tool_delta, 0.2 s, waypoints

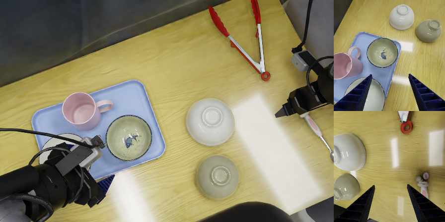R 297 936 245, -37 93 -1, 86 35 36, 67. L -141 844 104, 48 78 40, 63 1 -78, 73. Camera 1014, 0 97 25, 100 0 0

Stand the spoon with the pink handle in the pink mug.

R487521492486488494489 L481497476504501494501
